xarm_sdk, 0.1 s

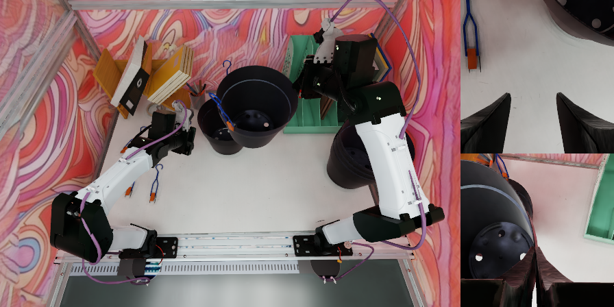R 370 -173 408, 85 31 -42, 26 -95 -18, 1. L 349 180 141, 67 -29 -68, -39 -92 1, 48. Camera -111 15 849, 50 0 -86, -1 -100 -1
right.set_servo_cartesian([369.9, -173.5, 408.2, -157.1, -63.0, -5.6])
right.set_gripper_position(9)
left.set_servo_cartesian([348.6, 179.9, 141.0, 179.4, -46.8, -22.4])
left.set_gripper_position(436)

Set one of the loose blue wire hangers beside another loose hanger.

right.set_servo_cartesian([388.3, -140.0, 425.6, -149.3, -63.1, -10.4])
right.set_gripper_position(0)
left.set_servo_cartesian([394.1, 195.3, 155.3, 180.3, -47.8, -22.6])
left.set_gripper_position(439)
